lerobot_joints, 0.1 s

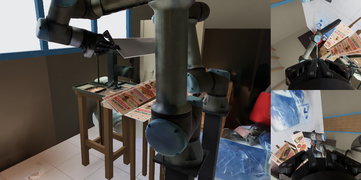R joints 47 -64 58 -30 -100 -101, 370 -496 323, -71 41 -57, -53 22 82, 40. L joints 93 -87 96 -42 -151 98, 358 198 339, -37 -89 -27, 63 -2 -78, 3. Camera -206 924 421, 52 -81 -29, -84 -54 0
{"right_j1.pos": 47.4, "right_j2.pos": -64.2, "right_j3.pos": 57.8, "right_j4.pos": -29.8, "right_j5.pos": -99.6, "right_j6.pos": -100.6, "right_grip.pos": 46, "left_j1.pos": 92.8, "left_j2.pos": -87.0, "left_j3.pos": 96.0, "left_j4.pos": -41.8, "left_j5.pos": -150.8, "left_j6.pos": 97.9, "left_grip.pos": 3}

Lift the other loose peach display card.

{"right_j1.pos": 37.9, "right_j2.pos": -63.9, "right_j3.pos": 67.1, "right_j4.pos": -34.9, "right_j5.pos": -93.7, "right_j6.pos": -96.7, "right_grip.pos": 46, "left_j1.pos": 94.3, "left_j2.pos": -80.7, "left_j3.pos": 88.0, "left_j4.pos": -36.9, "left_j5.pos": -149.5, "left_j6.pos": 99.2, "left_grip.pos": 0}
